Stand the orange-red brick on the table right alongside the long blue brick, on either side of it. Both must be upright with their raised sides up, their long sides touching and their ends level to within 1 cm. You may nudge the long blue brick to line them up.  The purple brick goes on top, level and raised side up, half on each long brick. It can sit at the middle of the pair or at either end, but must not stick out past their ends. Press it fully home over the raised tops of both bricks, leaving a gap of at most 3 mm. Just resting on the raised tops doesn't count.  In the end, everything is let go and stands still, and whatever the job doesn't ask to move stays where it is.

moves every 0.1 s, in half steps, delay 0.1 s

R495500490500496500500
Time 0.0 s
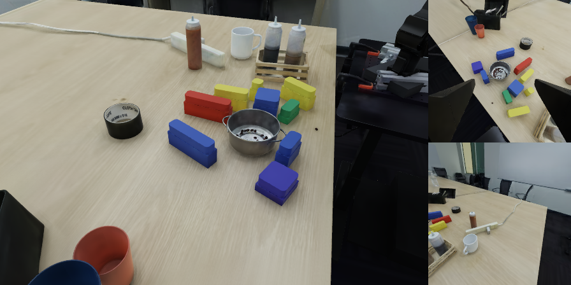C542 R562536402433564463451500587087

R490500478501490498500
R487496471500488500500
R487496473502488501500
R485498473502488501500
R485496473500488500500
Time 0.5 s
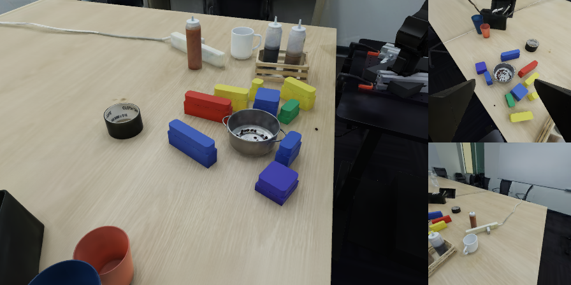C542 R560536397437565458445500583086

R490498483500492500500
R490496483500492500500
R488498476500490500500
R487498471502488501500
R487498473502488501500
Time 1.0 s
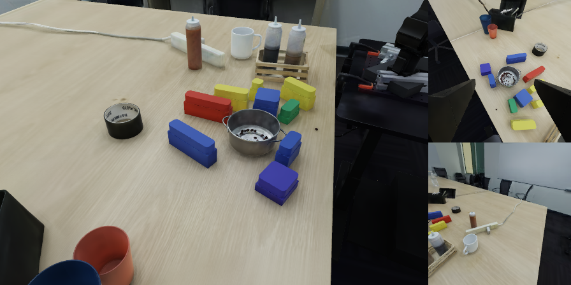C542 R557536391441565453438500578086

R487496473500488500500
R487498473500488500500
R490500483500492500500
R490498483500492500500
R488496478502490501500
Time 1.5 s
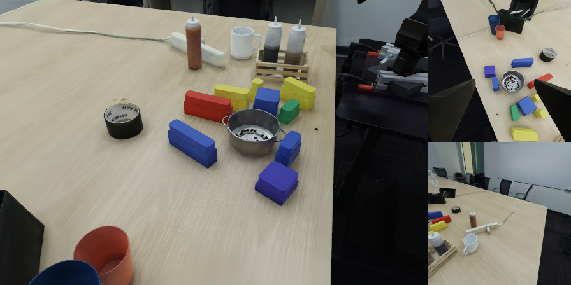C542 R554536386446566448431500572086

R485496473502488501500
R487498473502488501500
R487498473500488500500
R484498475500488500500
R490498483500492500500
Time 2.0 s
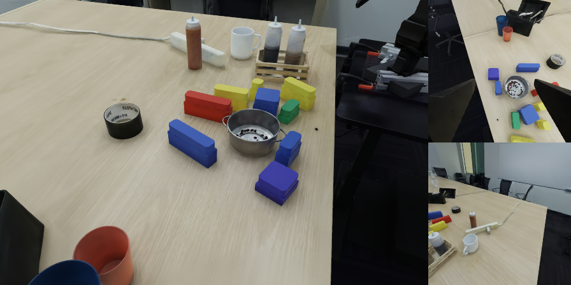C542 R550536379451567444424499565086

R490498483500492500500
R488498478500490500500
R487498473501488498500
R487498473502488501500
R484500475502488501500
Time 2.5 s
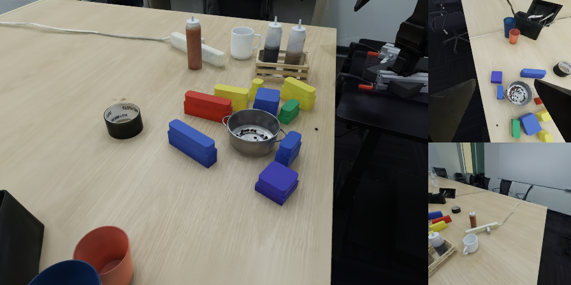C542 R547536373457567440419500558086

R487498473500488500500
R490498483501492498500
R490500483502492501500
R488500478502490501500
R487502473502488501500
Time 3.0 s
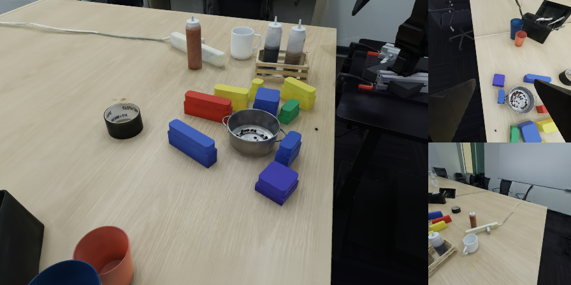C542 R544537368463568437414500551086

R487502473500488500500
R484504475500488500500
R486502475502488499500
R491504481502492499500
R494512486502494501500
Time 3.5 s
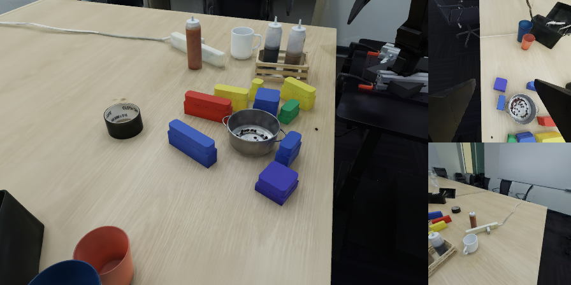C542 R541538362470569434409500542086

R494520486502494501500
R493526488502492499500
R493522488502492499500
R494524486502492499500
R494522486502494501500
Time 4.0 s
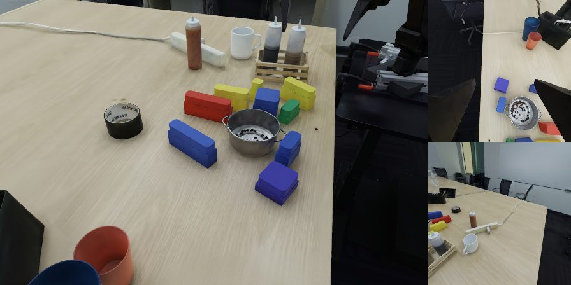C542 R539543358474571434407500536086

R495518490
R496518493502496501500
R495524494
R496530493502494499500
R495530494
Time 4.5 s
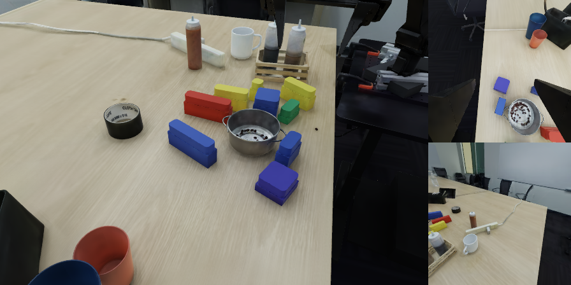C542 R538549356477572434405500533086

R496524493504496501500
R496528493504496501500
R497518495
R497518495502498499500
R495524494502496499500
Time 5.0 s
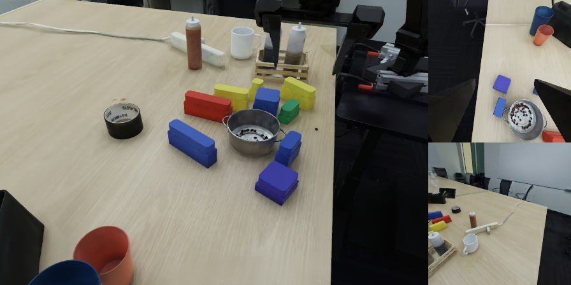C542 R538555354480573435404499529086

R496528493
R495530494502496499500
R497528495504496499500
R496526493
R497516495
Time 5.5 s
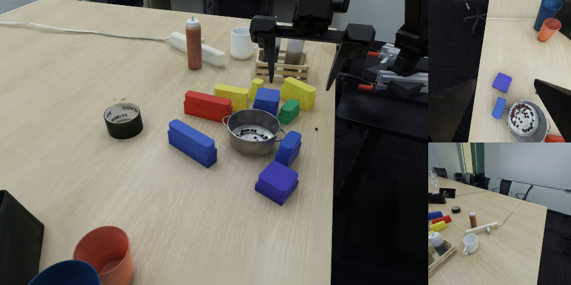C542 R537562353483575437404500526086

R497518495502496501500
R496522493
R496528493502496501500
R495530494502496499500
R495526494504496499500
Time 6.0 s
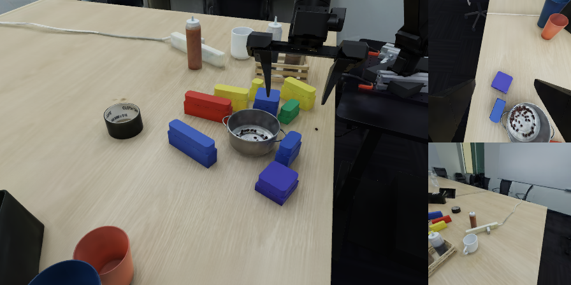C542 R536569352484576437403499524086

R495528494
R497516495502498501500
R497518495502496501500
R495522494
R493528494502496501500
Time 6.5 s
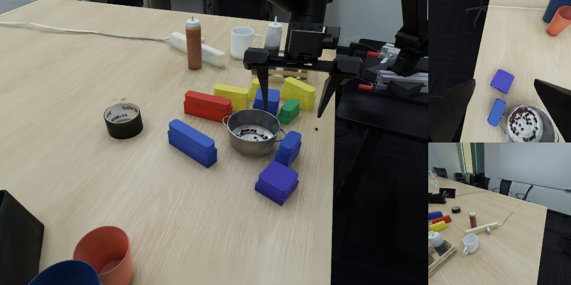C542 R535574350486578439402500521086

R496530493502494499500
R495528494504496499500
R496526493504496499500
R497516495
R497518495
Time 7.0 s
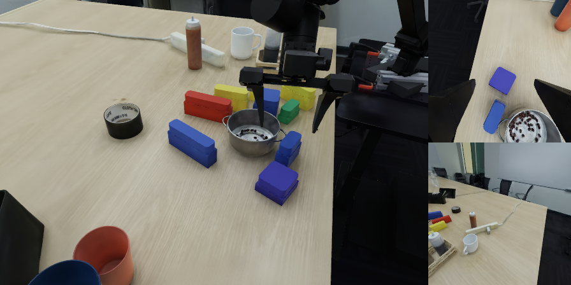C542 R535582349489580441402500518086

R497524495502496501500
R496528493
R496528493502496499500
R495526494502496499500
R495522494
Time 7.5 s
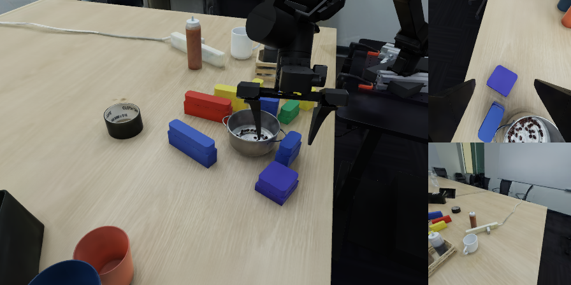C542 R534588348491581442401500515086

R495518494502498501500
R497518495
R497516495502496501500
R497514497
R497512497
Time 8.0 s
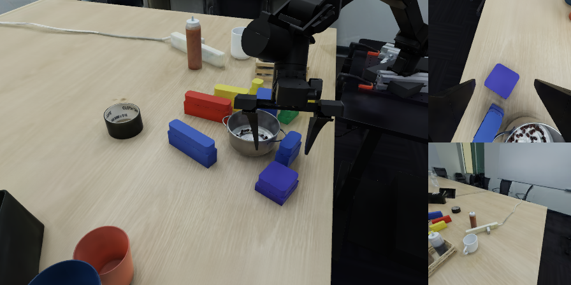C542 R533593346493582443401500512086

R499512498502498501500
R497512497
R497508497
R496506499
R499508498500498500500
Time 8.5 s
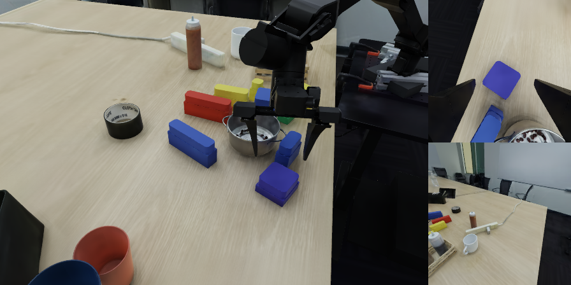C542 R533596346494582444401500511086

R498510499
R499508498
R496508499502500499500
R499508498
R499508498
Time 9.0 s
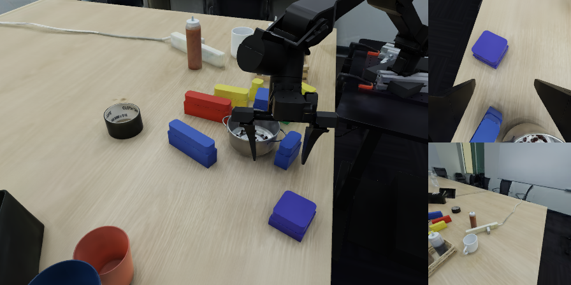C542 R532598345495583444401501510086

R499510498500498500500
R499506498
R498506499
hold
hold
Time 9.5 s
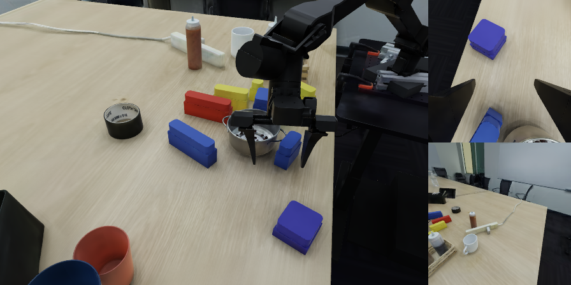C542 R532600345495583445400501510086

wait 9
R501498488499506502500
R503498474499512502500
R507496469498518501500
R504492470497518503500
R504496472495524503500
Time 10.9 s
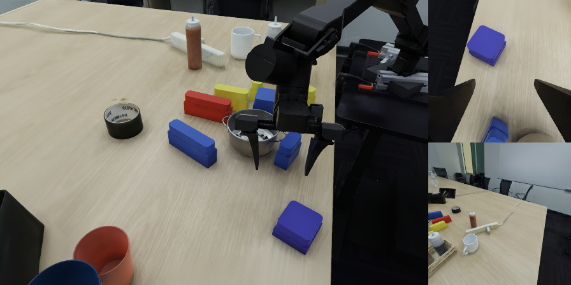C542 R533600340490583445402499518086

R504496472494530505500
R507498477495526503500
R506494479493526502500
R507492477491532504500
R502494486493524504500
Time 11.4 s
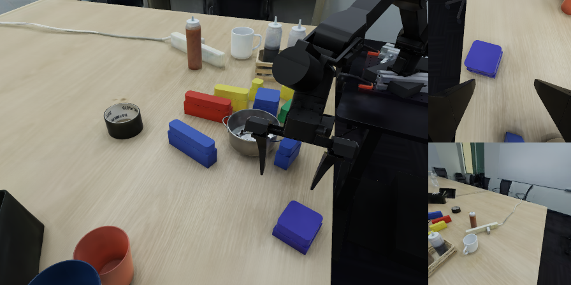C542 R534600334474580446408497539086

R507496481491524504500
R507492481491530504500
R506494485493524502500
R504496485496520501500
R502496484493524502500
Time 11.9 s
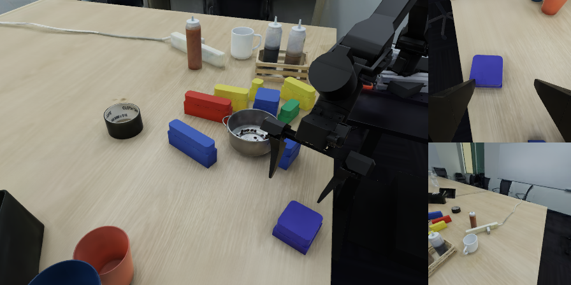C542 R536599330460576449419497558086

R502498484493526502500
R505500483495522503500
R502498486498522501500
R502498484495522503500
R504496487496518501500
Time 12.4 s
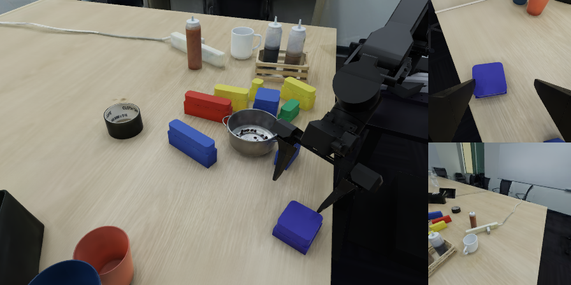C542 R537599326448573456432497574086

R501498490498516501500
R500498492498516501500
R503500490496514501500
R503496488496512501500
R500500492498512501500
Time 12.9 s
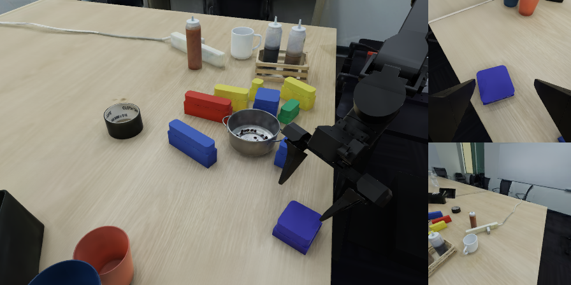C542 R538599323442571461442498582086

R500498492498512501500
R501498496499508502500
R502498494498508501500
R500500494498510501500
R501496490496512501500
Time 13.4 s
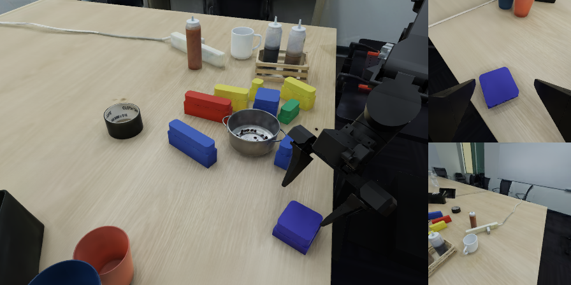C542 R538599321437570465449498586086

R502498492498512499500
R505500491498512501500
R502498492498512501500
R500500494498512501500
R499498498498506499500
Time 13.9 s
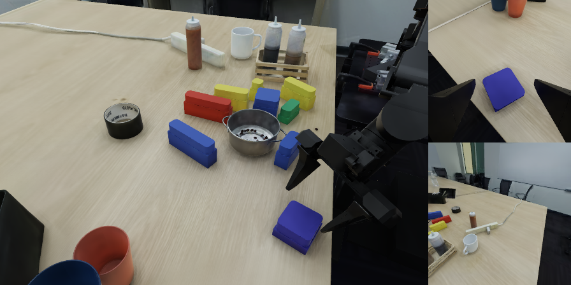C542 R539599319433568470458499591086

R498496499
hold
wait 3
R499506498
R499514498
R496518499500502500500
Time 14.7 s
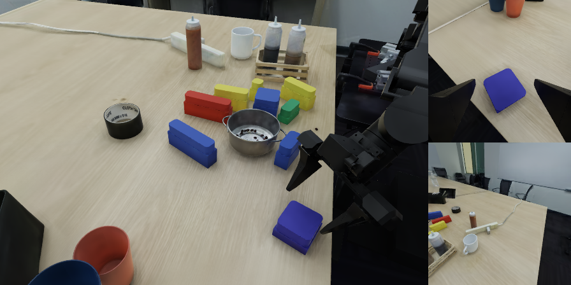C542 R539599319433568471460500592086

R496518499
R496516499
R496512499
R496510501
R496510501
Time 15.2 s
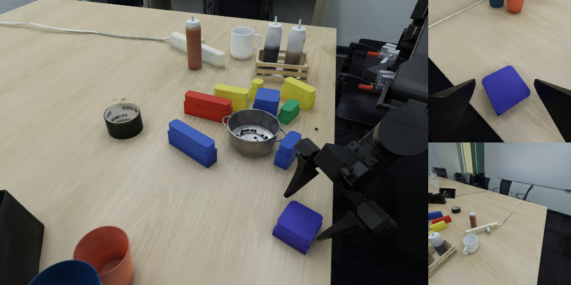C542 R538603318433568471460500592086

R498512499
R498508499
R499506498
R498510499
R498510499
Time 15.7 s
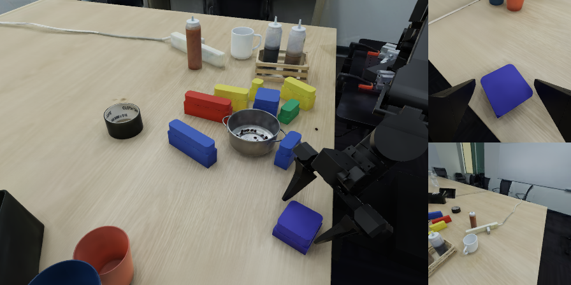C542 R538605318433568471461500592086

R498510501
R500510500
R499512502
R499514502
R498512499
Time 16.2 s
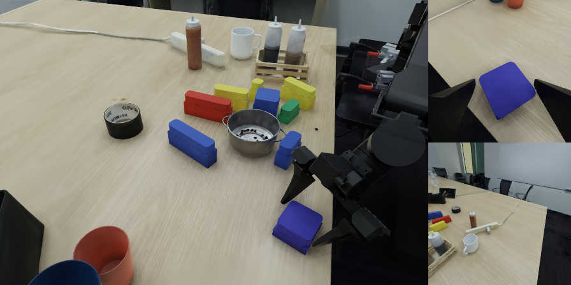C542 R537607318433568471461500592086

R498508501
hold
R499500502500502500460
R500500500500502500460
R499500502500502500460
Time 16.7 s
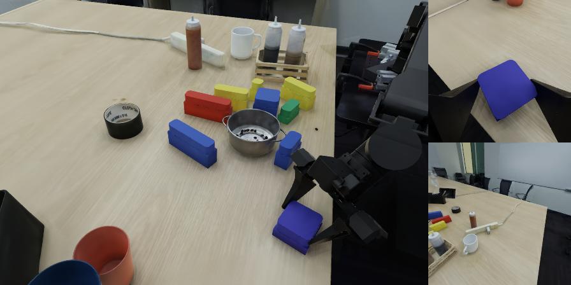C542 R537609318433568472461500592069

R500500500500500500460
R500502500500500500460
R500500500500500500460
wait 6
R496490507
R494480513
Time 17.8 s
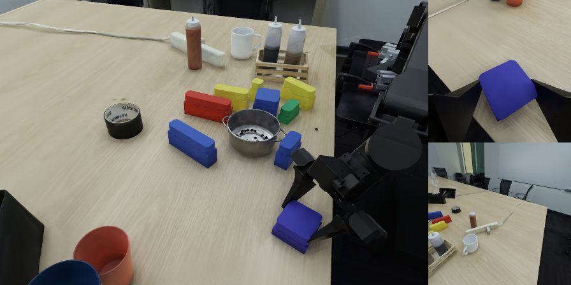C542 R537608318433568472461500592065

R494474515
R494472513
R494476515
R494474515
R493474517
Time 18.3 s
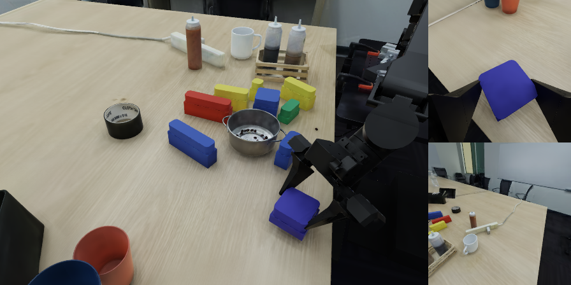C542 R535603321433568472461500592065

R494474515
R491478516
R491482518
R490480520
R490480522502498501490
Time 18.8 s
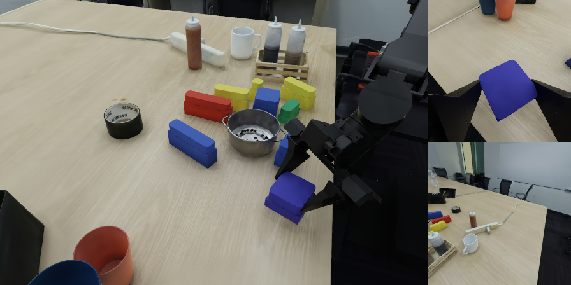C542 R533597326433568472462500592065

R490482520
R488480519
R490480520
R493482519
R492490521499498502490
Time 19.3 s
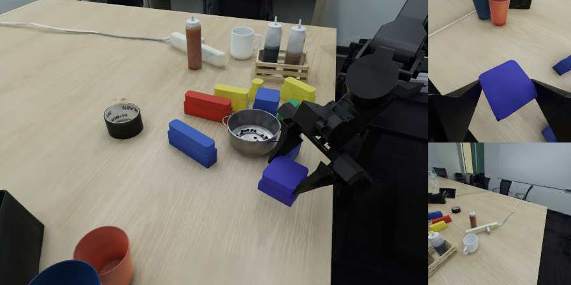C542 R530592331433568472461500592065

R489496524
R486498527500496500490
R488498526
R486496527500496500490
R488496526
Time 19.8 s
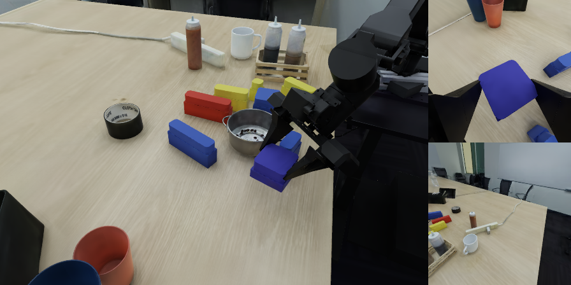C542 R527591337433568470459500591065

R488498526
R489498524500498500490
R487498525502496501490
R487498525
R486498527499496502490
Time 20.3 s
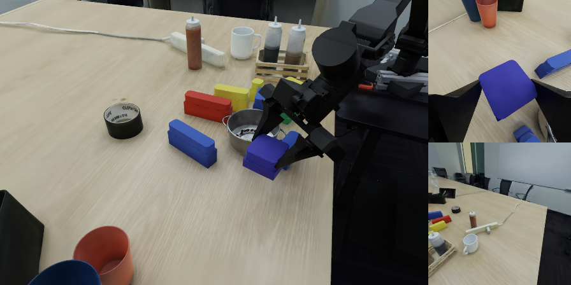C542 R524590343434568469457499590065

R488500528
R486502527
R487498525500498500490
R487498525
R488500526502496501490
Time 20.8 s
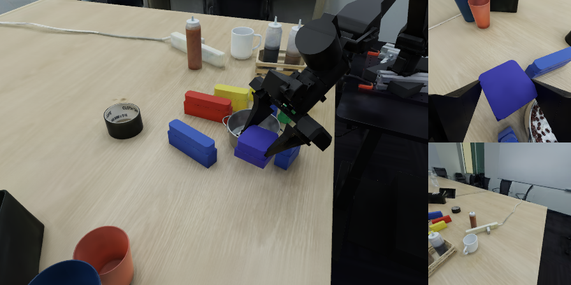C542 R521590350434568467455500589065

R487498525
R486498527500496500490
R486498527
R486500527500496500490
R487500525
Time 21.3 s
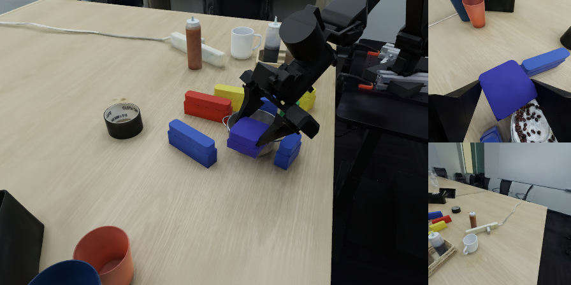C542 R517590356436568466453500588065

R487500525502496501490
R486502527
R487498525
R488500528500496500490
R488498526
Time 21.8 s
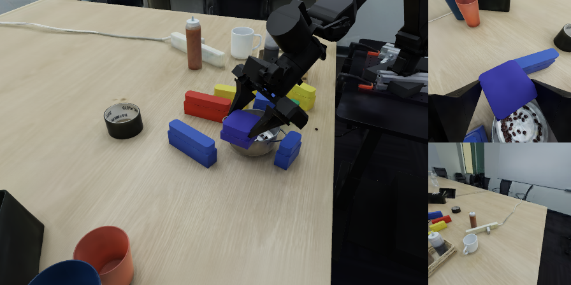C542 R514590363436569465451500587065

R486500527
R487498523500498500490
R487500525500496500490
R488500526
R486498527499496502490
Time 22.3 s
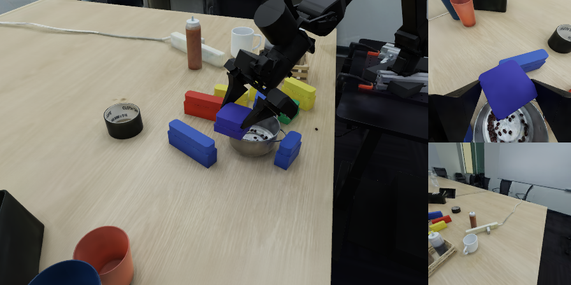C542 R511590369437568463449500586065

R488498526
R487500525
R486500527502498501490
R487496525
R487500523500496500490
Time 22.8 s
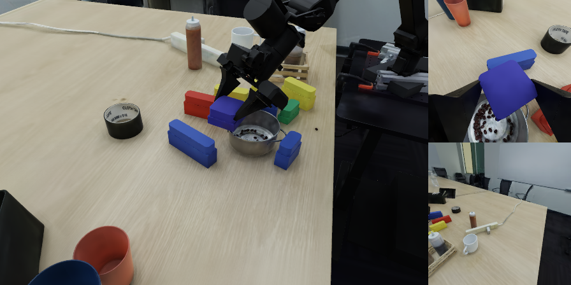C542 R507590376438568461447500585065

R487500525500496500490
R486500527
R487498525502496501490
R487498523
R487498523499496502490
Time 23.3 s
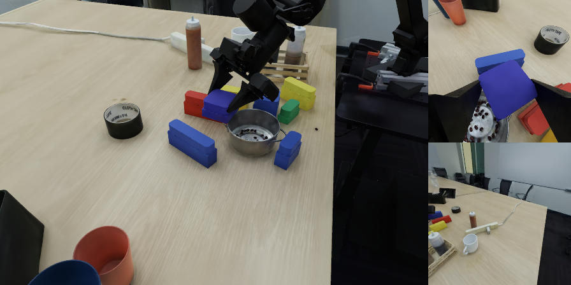C542 R504590382439568460445499583065

R488502526
R486502527500498500490
R487502525
R487500523500496500490
R488498526
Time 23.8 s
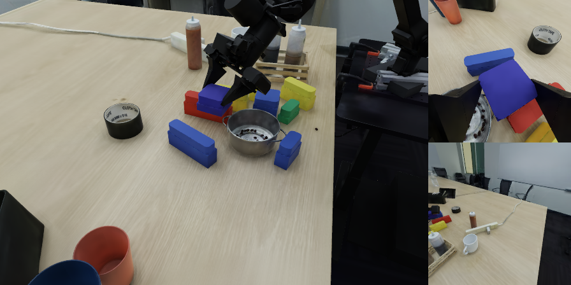C542 R501590389440568458443500582065

R490500522500496500490
R491500518
R491500516
R493498510
R495502509502498501490
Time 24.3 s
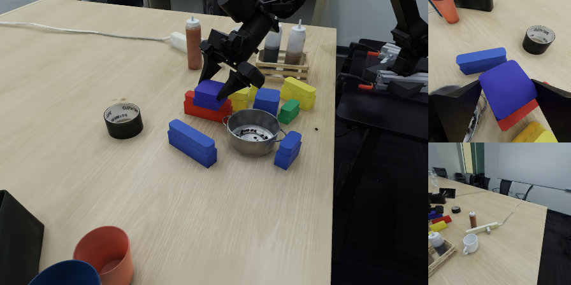C542 R498590393441568457441500581065

R495504511
R492502512
R495504511
R495502511500498500490
R496504507
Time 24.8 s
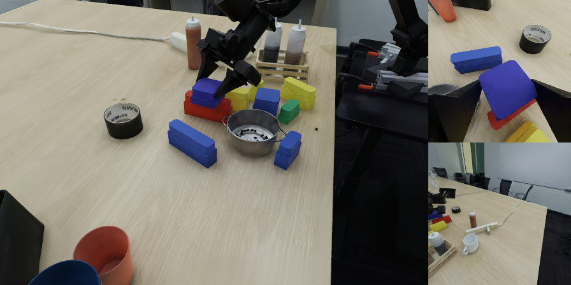C542 R497591396441568457441499581065

R496502507
R496502507
R496500507
R496500507
R495502509500498500490
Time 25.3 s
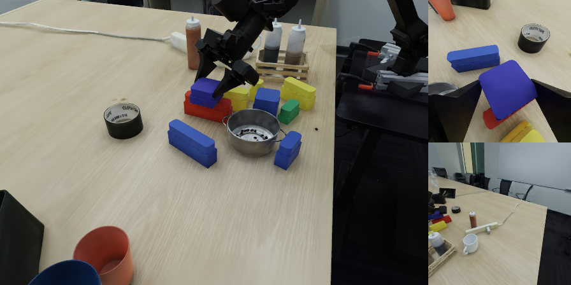C542 R496591398441568457440499580065

R495502511
R495502509
R496502507
R496502507
R499502504
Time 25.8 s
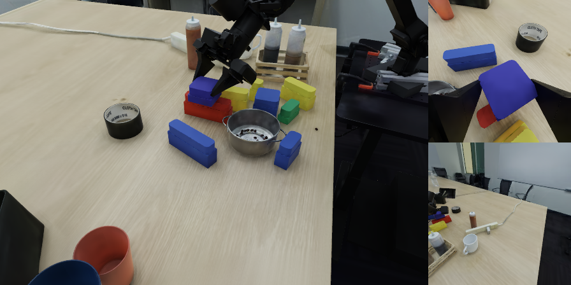C542 R495592400442568456440500580065

hold
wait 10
R501510498500498500490
R502518501
R502516499
R499512502
